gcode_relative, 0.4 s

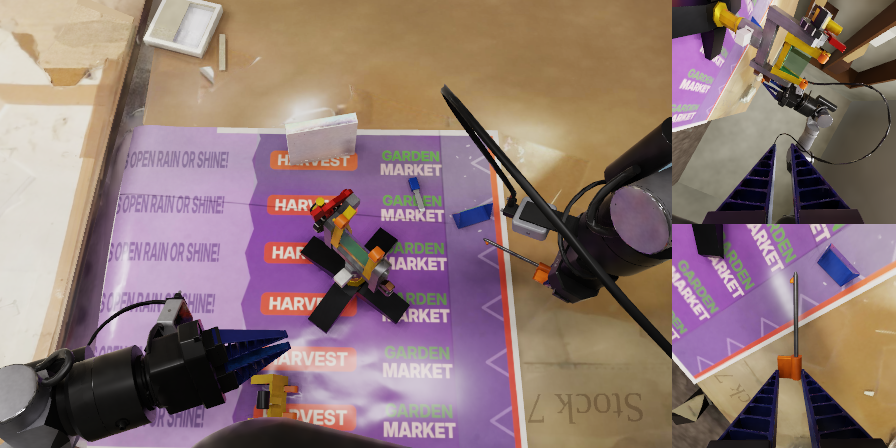R 411 -257 115, 0 15 -99, 96 -29 -5, 27. L 230 80 210, 54 -84 -8, 47 22 85, 19. Camera 153 -4 862, 34 7 -94, 21 -98 0

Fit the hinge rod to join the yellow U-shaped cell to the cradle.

T1 G91 G1 X-13.8 Y23.1 Z40.2 A1.0 B1.5 C-1.3 S0.0
T2 G91 G1 X3.0 Y0.2 Z1.0 A2.2 B-2.2 C-3.4 S20.2
